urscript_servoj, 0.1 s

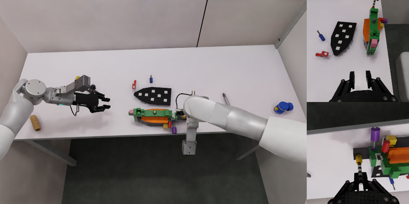R joints 88 35 -101 -95 -32 -20 65, 497 -128 103, 36 0 -93, 2 100 1, 7. L joints -79 46 100 -52 -60 -11 -64, 538 188 121, 14 -81 -57, -99 -14 -4, 24. Camera 147 -7 867, 47 1 -88, 0 -100 -1
servoj([1.5446, 0.6187, -1.7665, -1.6574, -0.5630, -0.3421, 1.1258]) # right
rq_move(230) # right
servoj([-1.3800, 0.7982, 1.7533, -0.9105, -1.0417, -0.1899, -1.1186]) # left
rq_move(171) # left

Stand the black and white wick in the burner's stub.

servoj([1.5373, 0.6165, -1.7697, -1.6536, -0.5711, -0.3396, 1.1195]) # right
rq_move(255) # right
rq_move(170) # left
